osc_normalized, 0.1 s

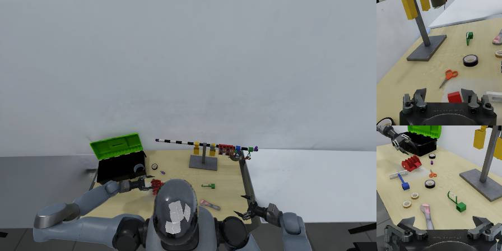R 184 -321 202, 47 67 -57, 82 -58 0, 103. L 372 233 105, 35 -81 -47, -93 -25 -27, 66. Camera -111 -51 1242, 68 2 -74, 0 -100 -3

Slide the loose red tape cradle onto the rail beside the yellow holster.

[0.000, 0.000, 0.000, 0.000, 0.000, 0.000, -1.00, -0.038, 0.047, -0.021, -0.012, 0.069, 0.011, -0.29]
